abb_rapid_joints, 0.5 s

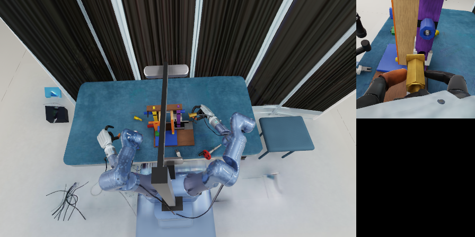R joints 65 -71 -23 -93 -57 71 53, 445 -146 186, -6 92 -39, 99 9 7, 23, tips 3 102 110, -8 123 134, -13 79 74, -29 85 66, -47 88 59. L joints -83 -118 53 -118 -46 114 -90, 352 346 189, 69 -53 -50, 70 68 24, 50, tips 0 95 121, 14 141 136, 23 76 91, 36 82 75, 55 87 71. Camera -157 -29 1265, 47 -2 -88, -5 -100 -1
T_ROB_R: MoveAbsJ [65.0,-71.3,-22.7,-92.9,-56.5,71.1,53.2], vmax, fine, tool0;
T_ROB_R: g_MoveTo 23.5;
T_ROB_R: Set_thumb [3.0,101.7,109.6];
T_ROB_R: Set_index [-8.2,122.8,133.8];
T_ROB_R: Set_middle [-12.8,78.6,73.8];
T_ROB_R: Set_ring [-29.0,84.6,65.9];
T_ROB_R: Set_little [-46.6,87.6,58.9];
T_ROB_L: MoveAbsJ [-83.4,-118.4,53.2,-118.1,-46.2,113.7,-89.9], vmax, fine, tool0;
T_ROB_L: g_MoveTo 50.3;
T_ROB_L: Set_thumb [-0.4,95.3,121.4];
T_ROB_L: Set_index [14.1,140.6,135.8];
T_ROB_L: Set_middle [22.8,75.7,91.4];
T_ROB_L: Set_ring [36.4,81.6,75.5];
T_ROB_L: Set_little [54.8,87.4,71.4];

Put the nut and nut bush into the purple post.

T_ROB_R: MoveAbsJ [66.2,-73.9,-17.7,-94.7,-50.4,69.1,55.6], vmax, fine, tool0;
T_ROB_R: g_MoveTo 0.0;
T_ROB_R: Set_thumb [3.0,101.7,109.7];
T_ROB_R: Set_index [-8.2,122.7,133.7];
T_ROB_R: Set_ring [-28.9,84.6,65.8];
T_ROB_R: Set_little [-46.6,87.6,58.8];
T_ROB_L: g_MoveTo 56.8;
T_ROB_L: Set_thumb [-0.5,95.8,120.9];
